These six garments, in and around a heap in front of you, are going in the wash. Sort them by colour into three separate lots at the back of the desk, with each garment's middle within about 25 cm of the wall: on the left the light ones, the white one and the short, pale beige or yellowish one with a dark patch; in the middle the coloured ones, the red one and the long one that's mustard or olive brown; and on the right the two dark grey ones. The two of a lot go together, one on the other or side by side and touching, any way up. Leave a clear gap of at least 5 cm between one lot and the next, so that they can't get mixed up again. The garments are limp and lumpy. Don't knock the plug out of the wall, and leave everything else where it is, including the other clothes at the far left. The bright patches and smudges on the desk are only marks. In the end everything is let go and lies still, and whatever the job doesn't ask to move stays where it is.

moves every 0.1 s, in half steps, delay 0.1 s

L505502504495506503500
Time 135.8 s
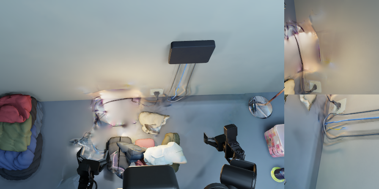C566 R587776330479560577596500527107e583766215 L448772309514523596599501485107e432734175

L511506509489510507500
L517502517484516510500e422508530
L522502521478522510500e406516546
L527500523478526513500
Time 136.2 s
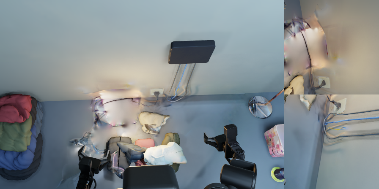C566 R587776330479560577596500527107e583766215 L452775311523537590597503474107e423737180

L526500525477524515500
L526498525477526515500
L525492526480526514500
L525494526480524514500
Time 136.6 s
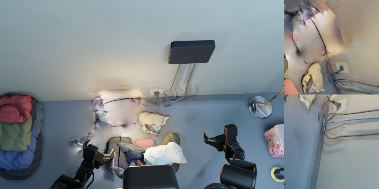C566 R587776330479560577596500527107e583766215 L458778314534559573589505454107e410749200

L525494526480524514500e456566644
L526492528481526513500e467558659
L522496527480524514500
L525496524478524513500
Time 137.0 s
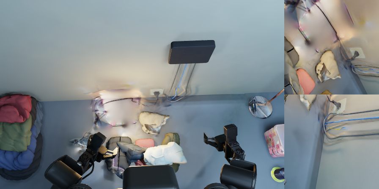C566 R587776330479560577596500527107e583766215 L462780316539573556580503440107e403756224

L529494525480524512500e425448670
L524504518479528519500e419420665
L530504518479534522500e441416665
L533506517486536522500e470426646
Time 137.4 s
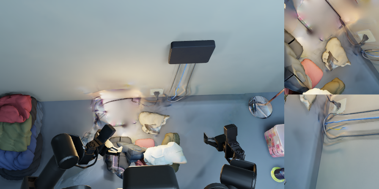C566 R587776330479560577596500527107e583766215 L471781318541584536565501424107e396750255

L535508514493534520500
L546508502494536519500
L547506501496536517500e515442600
L546506495496536517500
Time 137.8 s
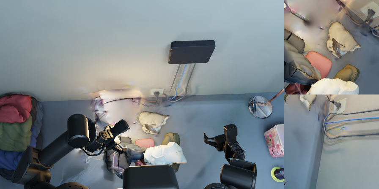C566 R587776330479560577596500527107e583766215 L480782318538590522543504410107e397739277

L543508492496534520500
L549506492494536519500e544442590
L547506491496536517500
L543506492499534517500
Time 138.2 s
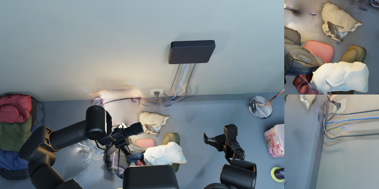C566 R587776330479560577596500527107e583766215 L489784316530595509519504402107e405729294

L539506488497530516500e553450561
L528504495497520513500
L521502497498516509500
L520502496498516509500e528462529
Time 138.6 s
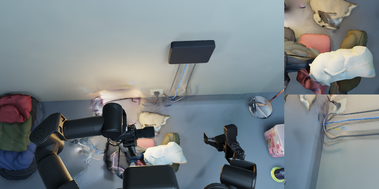C566 R587776330479560577596500527107e583766215 L495785314524597503505502400107e413722302

L518502494499514507500e526454528
L514502499499510507500
L510502501500508506500
L513502498499510504500e520464517
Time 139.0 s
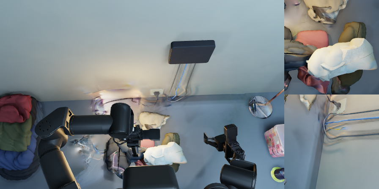C566 R587776330479560577596500527107e583766215 L498785313520598501497501400107e418716307

L511502496498510506500e520454517
L507502501500508506500
L504502501
Le503486503
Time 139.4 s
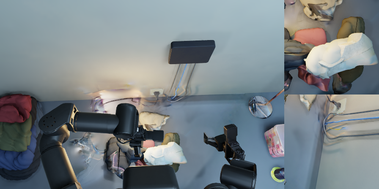C566 R587776330479560577596500527107e583766215 L500786312518598499492500400107e421711309

Le502488501
hold
hold
hold
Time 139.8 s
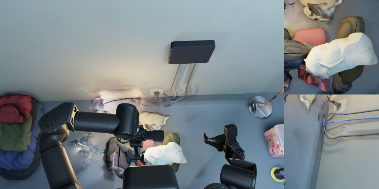C566 R587776330479560577596500527107e583766215 L500786312518598499492500400107e423711310

L519510493500494500500
L536520486500488503500
L552530473497484503500
L559536474499482502500e562502516
L555536476497484500500e555486516
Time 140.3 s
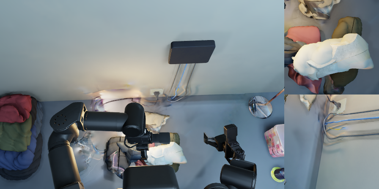C566 R587776330479560577596500527107e583766215 L512792308517599501504500400107e433715312

L539532486499486504500
L534526485499486504500
L531522485500488503500
L524518487499492502500
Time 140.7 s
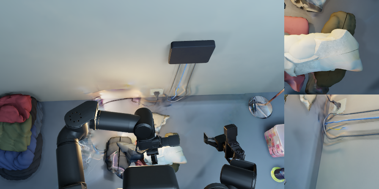C566 R587776330479560577596500527107e583766215 L519796305515599502513501401107e441715313

L519514490499494502500
L511510493
L509508492500496500500
L511508493
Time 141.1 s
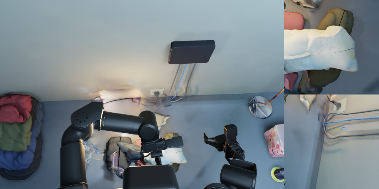C566 R587776330479560577596500527107e583766215 L521798304514599503516501401107e444717313

L512510492499496502500
L511510493
L511508493499496502500
L510506495
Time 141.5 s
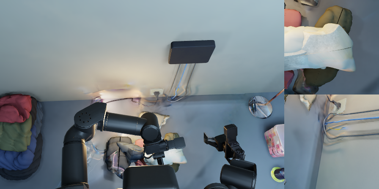C566 R587776330479560577596500527107e583766215 L523799303514599503518501402107e446718313

L505504497
Le497510497
Le495510496
hold
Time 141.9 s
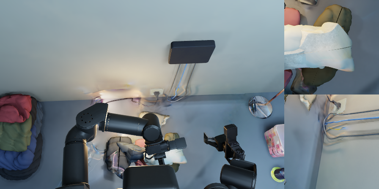C566 R587776330479560577596500527107e583766215 L524800303513599503519500402107e447719313

hold
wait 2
L504520501500496503500
L511542502502492507500
L514562499502492510500
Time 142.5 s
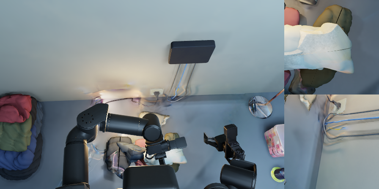C566 R587776330479560577596500527107e583766215 L526805304510599505522502403107e451722312

L514570499501492511500
L508552499501494508500e528546482
L504548495e511550481
L505554494
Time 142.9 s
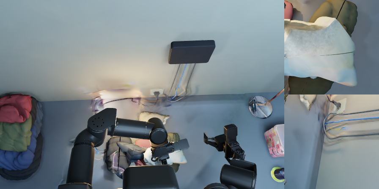C566 R587776330479560577596500527107e583766215 L527815304506600506526505403107e456728310

L502548491
L501534493
L501528496
L501528496e502530486
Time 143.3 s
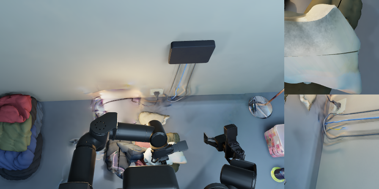C566 R587776330479560577596500527107e583766215 L527823304506600506526504403107e456733307

L500516497500500500487e500524487
L501508493498500499486
L498504496498500499488
L497504497499500502491
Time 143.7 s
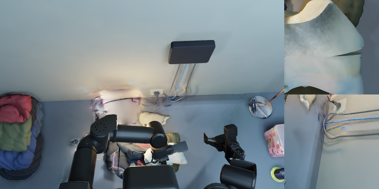C566 R587776330479560577596500527107e583766215 L528824304507600505526504403103e457736306

L497504497499500502491
L498504499502500501491
L498498499
L497492497
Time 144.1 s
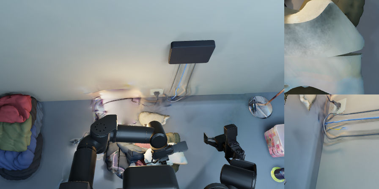C566 R587776330479560577596500527107e583766215 L528824304506600506526504404102e456736306

L497484497
L498476499
L502484501500502500460
L502494501
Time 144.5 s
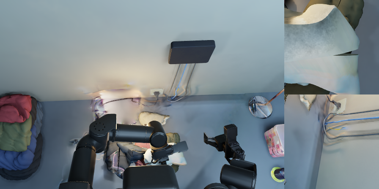C566 R587776330479560577596500527107e583766215 L527821303506600506526504403100e456735307

hold
hold
hold
L501486498
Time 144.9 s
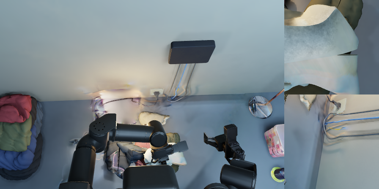C566 R587776330479560577596500527107e583766215 L527821303506600506526504403099e456734307

L500474500
L502470504
L502470504
L502462501
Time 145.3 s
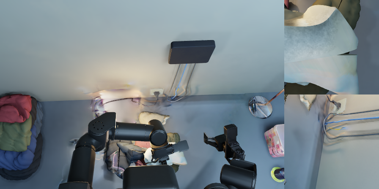C566 R587776330479560577596500527107e583766215 L527816303506600505525504403099e455732308

L502456501
L500438503
L500422503
L502418507
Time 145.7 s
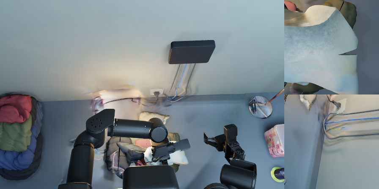C566 R587776330479560577596500527107e583766215 L527804303506600505525503403099e454726310

L502422507
L500440506
L502456504
L500478503
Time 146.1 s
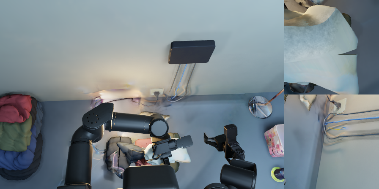C566 R587776330479560577596500527107e583766215 L527792303506600505525504403099e454718313

L502492504
hold
hold
L480500512
L462500523498502499490
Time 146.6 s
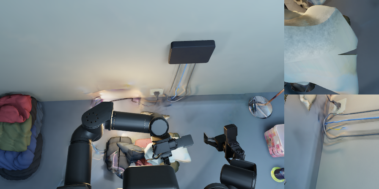C566 R587776330479560577596500527107e583766215 L526791304506600506525504403099e451717313

L444502531
L441500532500502497490
L443500530
L443500530500502497490e440488496
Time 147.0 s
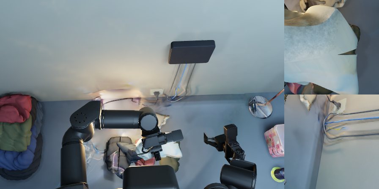C566 R587776330479560577596500527107e583766215 L514791311507600505523504403099e441717313

L440502530500504497490e439482495
L433498538
L461498522
L462500520500502497490
